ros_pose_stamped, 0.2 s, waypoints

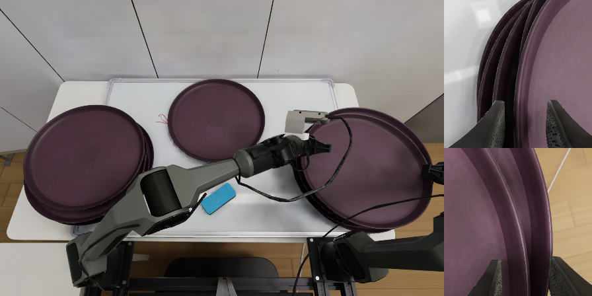R 197 -577 148, 39 -1 -92, -25 -96 -10, 30. L 302 -248 136, 42 -55 -72, -35 -83 43, 25. Camera -1 -2 761, 42 -1 -91, -2 -100 0
right_pose: {position: {x: 0.1970, y: -0.5766, z: 0.1479}, orientation: {x: -0.971, y: 0.132, z: -0.200, w: 0.023}}
right_gripper: {position: 0.0298}
left_pose: {position: {x: 0.3023, y: -0.2483, z: 0.1362}, orientation: {x: 0.920, y: -0.115, z: 0.264, w: 0.267}}
left_gripper: {position: 0.0251}

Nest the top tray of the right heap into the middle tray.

right_pose: {position: {x: 0.1981, y: -0.5728, z: 0.1408}, orientation: {x: -0.971, y: 0.129, z: -0.198, w: 0.028}}
right_gripper: {position: 0.0287}
left_pose: {position: {x: 0.3045, y: -0.2502, z: 0.1320}, orientation: {x: 0.919, y: -0.112, z: 0.265, w: 0.268}}
left_gripper: {position: 0.0239}
